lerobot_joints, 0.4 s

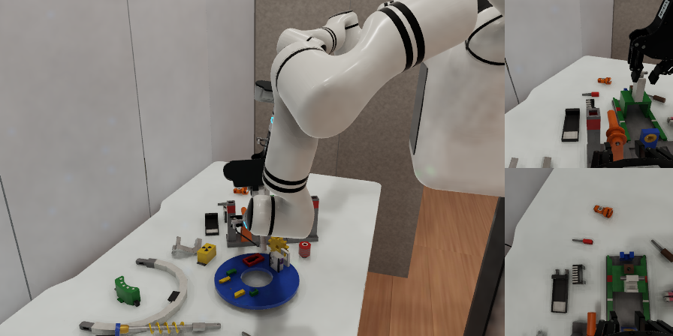R joints 81 104 40 72 -124 89 141, 386 -73 137, 28 -16 -95, -87 -47 -18, 26. L joints -53 -90 17 -61 -75 -42 171, 387 40 85, 41 -76 -50, -88 -47 1, 35. Camera 117 763 515, 32 -88 -37, -94 -34 0
{"right_j1.pos": 81.4, "right_j2.pos": 104.3, "right_j3.pos": 40.1, "right_j4.pos": 72.4, "right_j5.pos": -124.2, "right_j6.pos": 89.4, "right_j7.pos": 140.7, "right_grip.pos": 42, "left_j1.pos": -53.4, "left_j2.pos": -89.6, "left_j3.pos": 17.2, "left_j4.pos": -60.9, "left_j5.pos": -75.5, "left_j6.pos": -42.3, "left_j7.pos": 171.0, "left_grip.pos": 56}

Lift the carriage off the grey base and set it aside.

{"right_j1.pos": 83.8, "right_j2.pos": 104.8, "right_j3.pos": 41.8, "right_j4.pos": 58.9, "right_j5.pos": -117.8, "right_j6.pos": 90.0, "right_j7.pos": 128.5, "right_grip.pos": 43, "left_j1.pos": -53.4, "left_j2.pos": -89.6, "left_j3.pos": 17.2, "left_j4.pos": -60.9, "left_j5.pos": -75.5, "left_j6.pos": -42.3, "left_j7.pos": 171.0, "left_grip.pos": 54}
